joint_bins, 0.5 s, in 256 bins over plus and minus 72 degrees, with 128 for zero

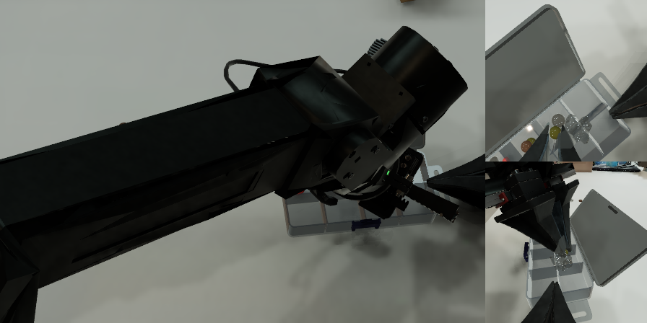R joints -8 126 67 -40 -77 -102, 354 -184 30, 9 97 -23, 100 -9 0, 0. L joints -52 135 110 -38 -9 -15, 364 -121 30, 37 -25 -89, -57 -82 0, 10. Camera 5 0 695, 49 -1 -87, -1 -100 0

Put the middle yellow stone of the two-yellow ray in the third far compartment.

128 128 128 129 128 129 0 128 127 129 126 128 128 71
